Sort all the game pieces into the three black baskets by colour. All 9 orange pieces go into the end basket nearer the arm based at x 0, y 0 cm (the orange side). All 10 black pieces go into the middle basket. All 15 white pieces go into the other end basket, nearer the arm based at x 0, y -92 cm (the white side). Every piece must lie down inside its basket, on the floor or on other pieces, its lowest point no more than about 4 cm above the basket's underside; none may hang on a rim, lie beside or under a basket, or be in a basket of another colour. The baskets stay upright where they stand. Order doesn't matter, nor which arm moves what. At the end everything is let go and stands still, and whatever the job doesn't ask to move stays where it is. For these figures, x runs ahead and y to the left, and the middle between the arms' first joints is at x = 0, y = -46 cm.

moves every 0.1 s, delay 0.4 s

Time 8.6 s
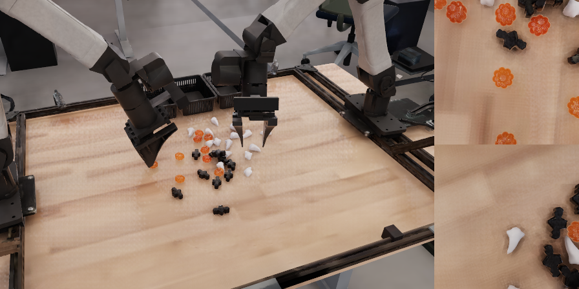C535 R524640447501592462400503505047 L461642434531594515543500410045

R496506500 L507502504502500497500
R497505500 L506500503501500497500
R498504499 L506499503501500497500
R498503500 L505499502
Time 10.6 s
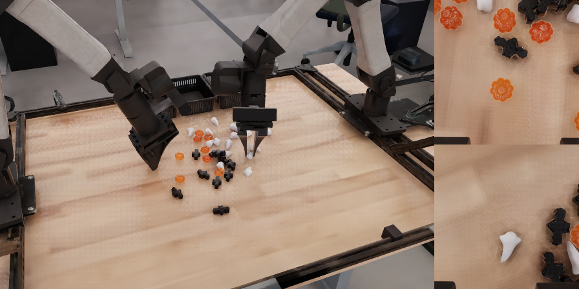C535 R522645446499592460400501505014 L464645435536592517543500410020

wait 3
R498480501500500502490 L501484502501500499490
R495459502500500503490 L502468504502500498490
R495439512500504503490 L496447510501501498490
R492422520499507505490 L493429517501502496490
R490431546499516505490 L479433536501502497490
R493448568500523501490 L463447549
R496471584501530498490 L456475559498503506490
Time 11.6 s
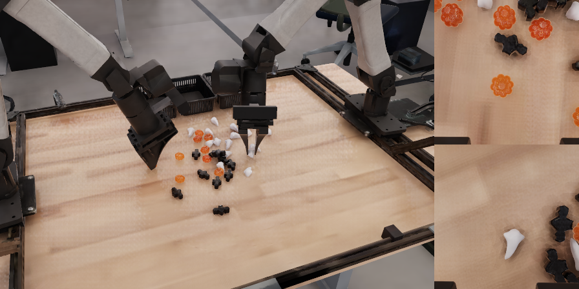C535 R523642447500592460400503506014 L463643435535592517543500410020

R496482588502534497490 L459494562495505509490
R494489585502536497490 L480498566495508507490
R491492583502537497490 L496497569496509504490
R486489583502537499490 L512494571498509501490
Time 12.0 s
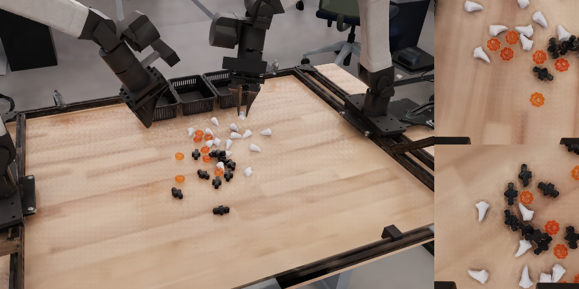C535 R517624462487591460403497525014 L459623451541589522548500413019

R485490584501538499490 L521493572499508499490
R487494583501536499490 L525513564501507499490
R487496582501534499490 L524533555501505499490
R488521568501528499490 L512551527498505501490
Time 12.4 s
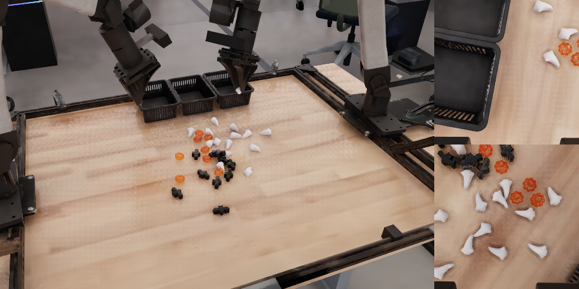C535 R516622492476592468421501561014 L452622476534592519550499414019

R488545553501523499490 L505557512497504502490
R491557530501513498490 L503542504498503500490
R490556515501506499490 L503528505501503499490
R490539506502502501490 L504514506502503498514
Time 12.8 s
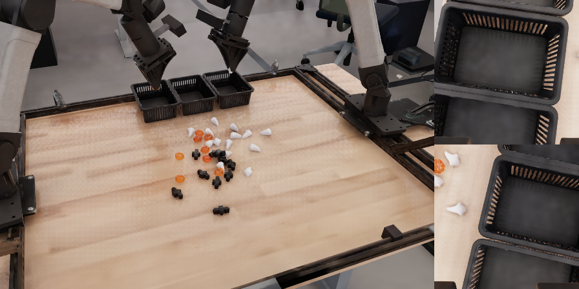C535 R512621520465592480451501587014 L460628498536591520548500412019

R489523506503501503490 L504506506502502498512
R489510506504501504514 L503501504502502499511
R491505505504500503512 L501499502
R495501502503500502512 L500477502502502499500
